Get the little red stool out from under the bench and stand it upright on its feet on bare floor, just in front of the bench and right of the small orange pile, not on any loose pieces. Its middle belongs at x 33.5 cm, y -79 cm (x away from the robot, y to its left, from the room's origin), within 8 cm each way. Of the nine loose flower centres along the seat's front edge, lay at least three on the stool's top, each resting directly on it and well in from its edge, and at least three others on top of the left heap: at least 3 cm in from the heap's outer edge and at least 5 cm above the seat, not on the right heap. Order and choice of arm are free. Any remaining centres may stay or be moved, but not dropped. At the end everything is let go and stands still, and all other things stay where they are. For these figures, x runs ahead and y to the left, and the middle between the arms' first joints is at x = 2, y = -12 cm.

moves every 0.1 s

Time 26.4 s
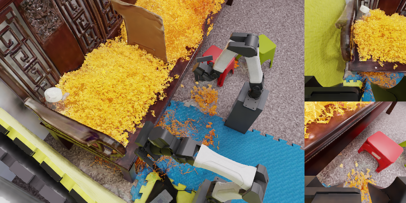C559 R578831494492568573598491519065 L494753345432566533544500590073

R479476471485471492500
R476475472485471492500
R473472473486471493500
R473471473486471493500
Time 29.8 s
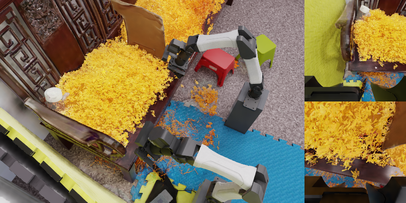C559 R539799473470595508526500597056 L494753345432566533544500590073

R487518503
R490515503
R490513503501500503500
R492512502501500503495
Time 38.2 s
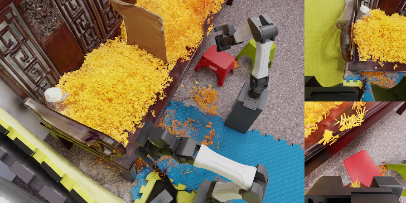C559 R609826542481578559594498534020 L494753345432566533544500590073

R511512548509510505500
R507504538508507504500
R502507536507505503500
R498511537507502503500
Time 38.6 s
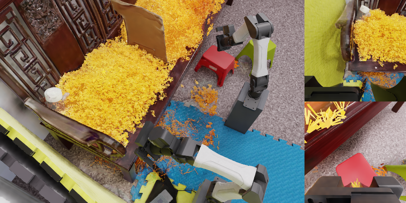C559 R612834550483577562596499528020 L494753345432566533544500590073

R497519540507502503500
R499514531505502502500
R500512526505501502500
R498507526506501502500
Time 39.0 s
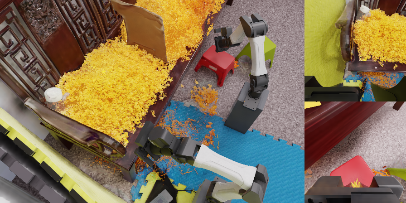C559 R612843555484577562596499527020 L494753345432566533544500590073

R497507527506501502500
R497507524505501502500
R498504521505501502500
R499501518505500502500
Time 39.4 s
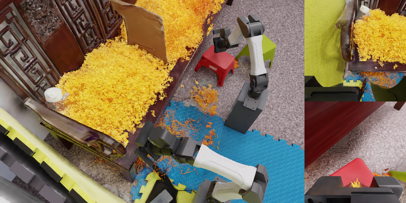C559 R611848559484576563596499526020 L494753345432566533544500590073

R499500516504500502500
R498499516504500502500
R497500516504501502500
R497500515504500502500
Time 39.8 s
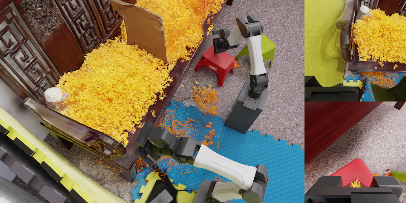C559 R611851560484576563596499526020 L494753345432566533544500590073

R498500514504500502500
R498498512504500501500
R499498510
R499498508
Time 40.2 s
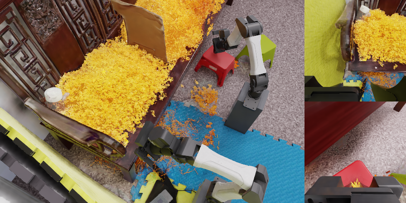C559 R611851561483574565596499526020 L494753345432566533544500590073

R499498507
R499498507
R499498507
R499498507
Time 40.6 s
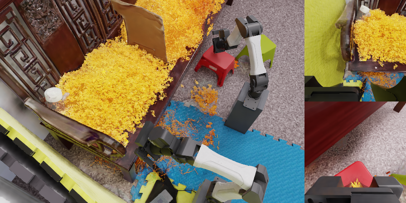C559 R611851562483574565596499526020 L494753345432566533544500590073

R500498505
R500498503
R501498502
R500498502
R500498502
R500499501
R500499501
hold
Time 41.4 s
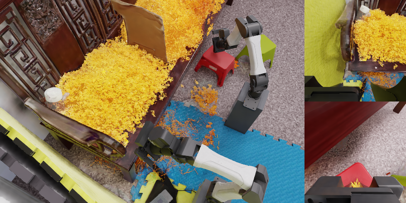C559 R611851563483573566597499526020 L494753345432566533544500590073

R500499500500500501521
R500498500500500501521
R500498500500500500513
R500497500
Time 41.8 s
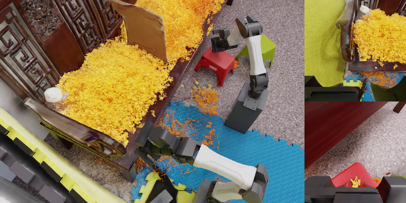C559 R611851563483573566597499526040 L494753345432566533544500590073

R499496500
R499494500
R501482499
R502469498
R502449488
R501434479
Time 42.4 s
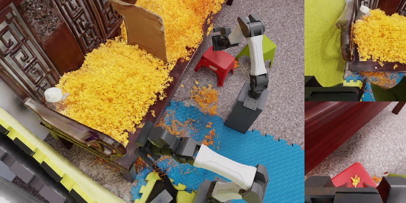C559 R611843561483573566597499526040 L494753345432566533544500590073

R497432466500500500511
R493439456499500500511
R486454444496496498508
R478465435493492497500
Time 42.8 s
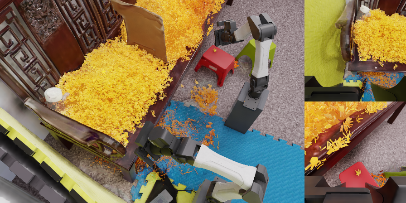C559 R609821551480570568596500529052 L494753345432566533544500590073

R476478438492490496500
R478485444492489495500
R483491452492490495500
R485493453492490494500
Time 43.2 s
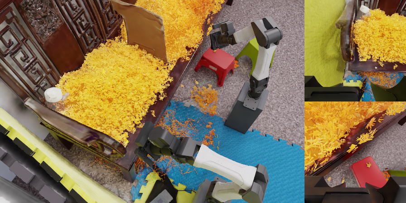C559 R600814537473573562591499541053 L494753345432566533544500590073

R484492452493489494500
R487493458494490494500
R487493457494490494500
R488493457494490494500
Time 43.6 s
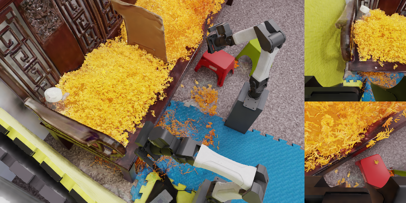C559 R593810527468576556586499551053 L494753345432566533544500590073

R492495462495492494500
R490494460495491494500
R490493458495490494500
R494496465495492494500
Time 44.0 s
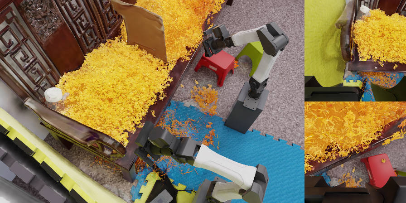C559 R586807517464579550580498560053 L494753345432566533544500590073

R492493464496491495500
R491492463496491495500
R486488459496490495500
R482485456496488495500
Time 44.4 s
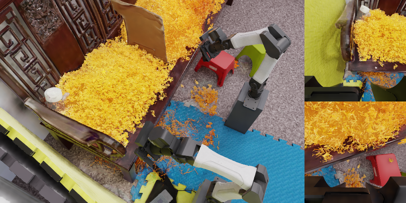C559 R581805507461582542572498570053 L494753345432566533544500590073

R482484459496489495500
R483482462497490496500
R483482463497490496500
R483482462497490496500
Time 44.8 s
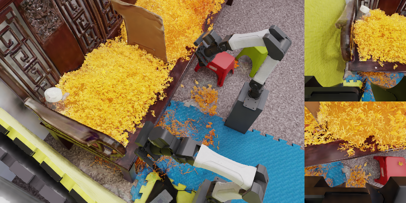C559 R573801495458584534561499579053 L494753345432566533544500590073

R482483462497490495500
R481483462497490495500
R479486463497490495500
R478490464496489495500
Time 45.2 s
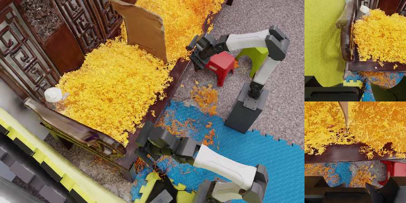C559 R564794484455585526549500587053 L494753345432566533544500590073

R487498474496493494500
R487501474497493492500
R482501472497491492500
R482499475498492493500
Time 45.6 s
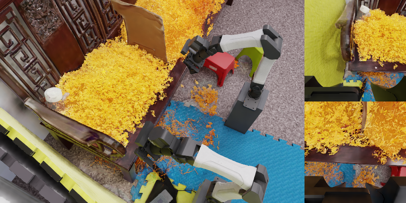C559 R556794476457588519540500591053 L494753345432566533544500590073

R478499475498491493500
R477501476498491492500
R473503475498490492500
R471504473498488492500
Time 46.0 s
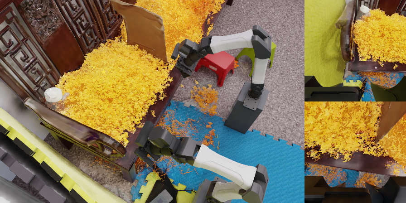C559 R545794470459590514531499595053 L494753345432566533544500590073

R475504475498488491500
R479503479498489492500
R487503483499491493500
R493504484499492493500
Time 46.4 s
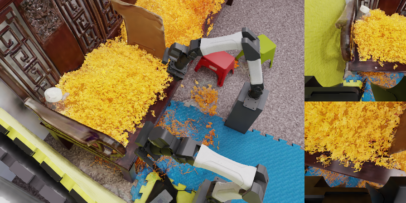C559 R536794465462592510522499597053 L494753345432566533544500590073

R495504485499493493500
R495504486499494494500
R496503487499494495500
R498503488499495495500
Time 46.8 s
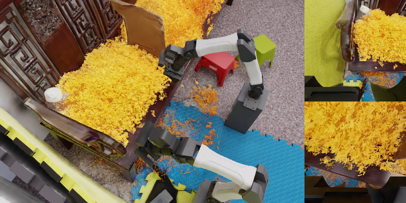C559 R532794463464593507518499598053 L494753345432566533544500590073

R500502490499495495500
R499503490499496496500
R499503489499495496500
R498503488500495496500
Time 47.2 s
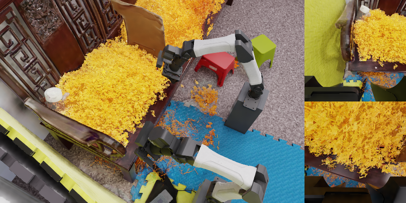C559 R530795462465593506516500599053 L494753345432566533544500590073

R499503489500496496500
R502503491500497496500
R504502493500497497500
R505502494500498497500
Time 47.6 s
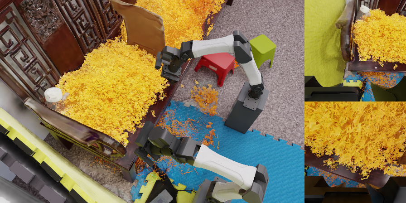C559 R529795461466594505514500599053 L494753345432566533544500590073

R504502494500498497500
R504502494500498497500
R503502495
R502502497
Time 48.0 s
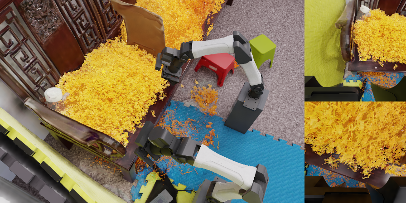C559 R530795460468594505513499599053 L494753345432566533544500590073

hold
hold
hold
hold
R494502501
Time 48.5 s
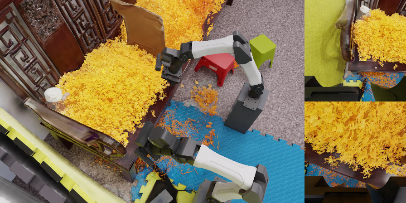C559 R530795460468595505512499599053 L494753345432566533544500590073

R489504501
R482509502
R479513502
R484517501
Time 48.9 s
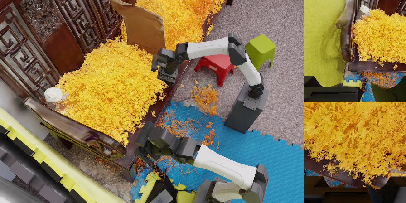C559 R524798460468595505512499599053 L494753345432566533544500590073

R491518500
R496516500
R494514500
R494513500
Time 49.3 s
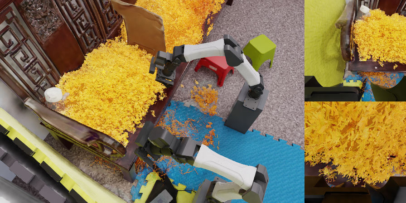C559 R523803460469595504512499599053 L494753345432566533544500590073

R496513500
R498512500500500501495
R500512499500500501495
R501511499500500500493
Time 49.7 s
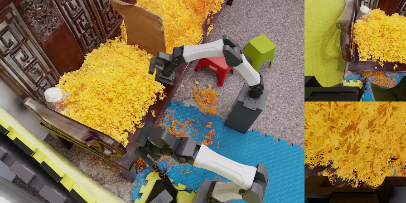C559 R522804461468595505512499599046 L494753345432566533544500590073

R502510499500500500493
R502507499500500500493
R502507499500500500493
R502506499500500500493
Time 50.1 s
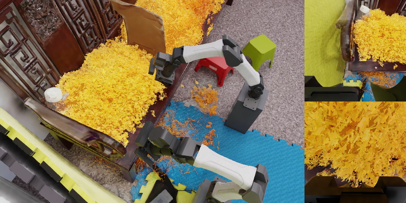C559 R522805461468595505512499599029 L494753345432566533544500590073

R502506499500500500493
R502505499500500500493
R500502499500500500493
R499500500500500500493
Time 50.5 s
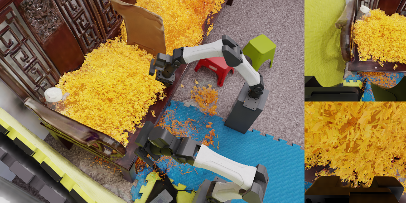C559 R522806460468595505512499599022 L494753345432566533544500590073

R499500500500500500495
R499500500500500500495
R500493500500500500507
R500486500
R500473500
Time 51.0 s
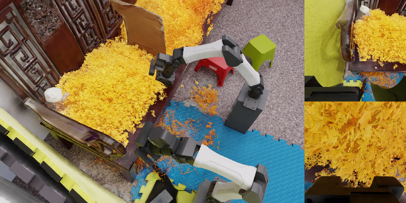C559 R523806460469595505512499599021 L494753345432566533544500590073

R499461500
R498463500
R500473500
R506485500
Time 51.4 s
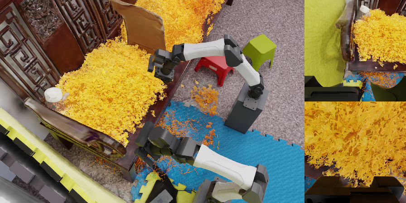C559 R521799460467594505512499599021 L494753345432566533544500590073

R508489500
R505488500
R503488500
R502488500
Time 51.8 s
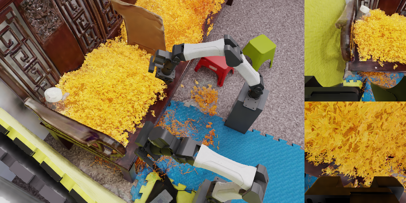C559 R523800460470595504512499599021 L494753345432566533544500590073

R499487501
R497488501500500503500
R497489501500500503500
R497492501
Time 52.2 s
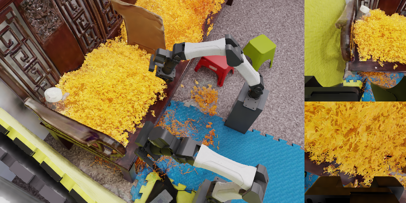C559 R523797460469595504512499599021 L494753345432566533544500590073

R498496501
hold
R500503500
R501503500
R501503500
R501503500
R500503500
R500503500
R500503500
R500503500
R500503500
R501503500
R500503500
R500503500
R512502505501503501500
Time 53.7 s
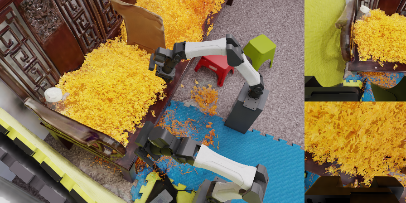C559 R522796460468595504512500599021 L494753345432566533544500590073

R524501510501506502500
R536498514501510504500
R535490520502513508500
R530484524503514511500
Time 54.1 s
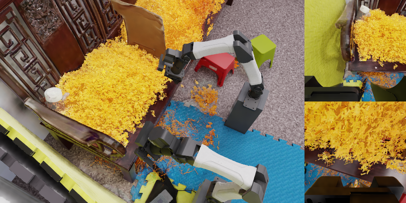C559 R537799462470595505518500598021 L494753345432566533544500590073

R514485520504511511500
R515489519504511510500
R520495519504512509500
R534497522503514507500
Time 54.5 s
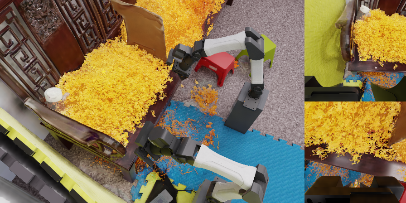C559 R545796466464593510527500596021 L494753345432566533544500590073

R524495520503512506500
R520494522504512507500
R520496523504513509500
R529500524503513507500
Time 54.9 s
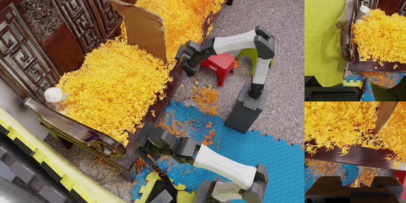C559 R554796471461591516536500593021 L494753345432566533544500590073

R533501529503515506500
R530501531504515506500
R520501525503512506500
R520503526503512504500
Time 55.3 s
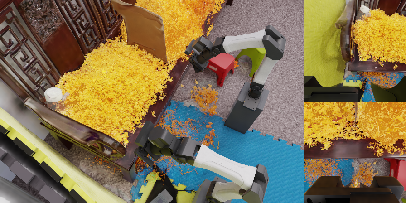C559 R565797479460589522548500588021 L494753345432566533544500590073

R521505528502513503500
R525508532502514502500
R528510533502514501500
R525511532502513502500
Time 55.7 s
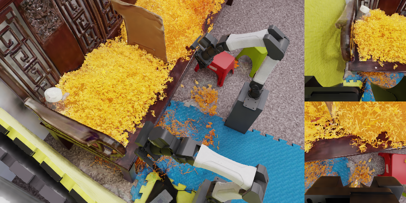C559 R573800489463589528560500580021 L494753345432566533544500590073

R523512532502512502500
R521512533502511502500
R520512534502511502500
R521515534501511501500
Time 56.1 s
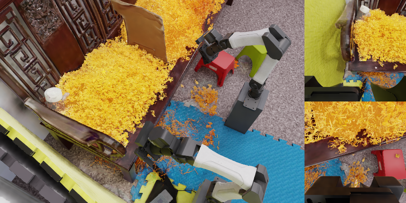C559 R580803499466587535571500571021 L494753345432566533544500590073

R522519532500511500500
R524522531500511499500
R524522531500511499500
R525522533500511500500
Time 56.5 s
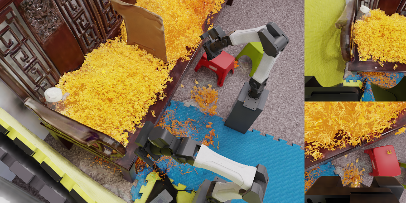C559 R588808510471587539579499561021 L494753345432566533544500590073

R525521534500511500500
R516515524500507500500
R515514524500507500500
R515514529501508501500
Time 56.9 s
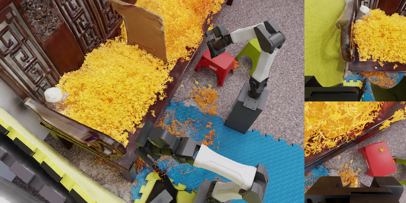C559 R595813517476588540585499553021 L494753345432566533544500590073

R512511527501507501500
R516511533502510501500
R516510536503510501500
R514509534503509501500
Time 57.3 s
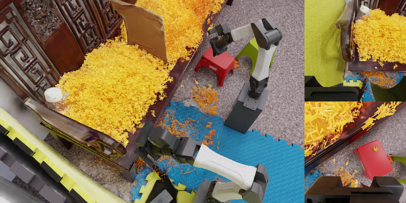C559 R601818525480588542590499544021 L494753345432566533544500590073

R518511535502510501500
R520513536502511501500
R519513535502511501500
R519517535502511501500
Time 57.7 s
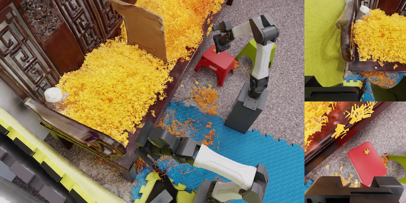C559 R607822534484588544594500534021 L494753345432566533544500590073

R519521534502511500500
R520525536502511500500
R518531533502509500500
R516535530502506501500
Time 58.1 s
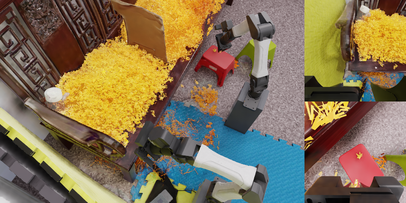C559 R613830543488588545597500526021 L494753345432566533544500590073

R513536527502503501500
R509527521
R506523518
R503520517503500501500
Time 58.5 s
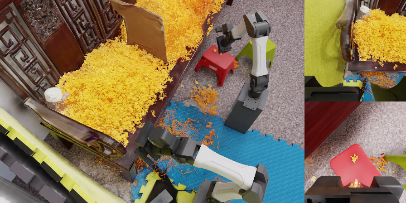C559 R616840547489589545597500524021 L494753345432566533544500590073

R502521517503500501500
R504521514
R505517511
R504514509
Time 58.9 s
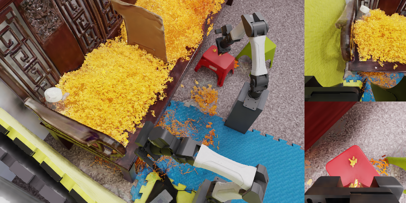C559 R616845550489588546597500524021 L494753345432566533544500590073

R502512508
R501512508
R501513506
R501513505
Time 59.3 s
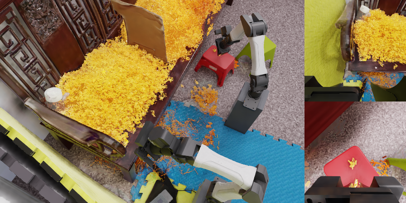C559 R616848551489588547597500524021 L494753345432566533544500590073

R501513504
R501510504
R501508505
R501505505
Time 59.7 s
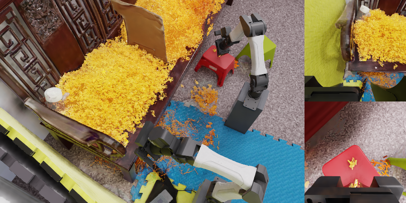C559 R616849551489588546597500524021 L494753345432566533544500590073

R501505505
R501505504
R501505503
R501505502
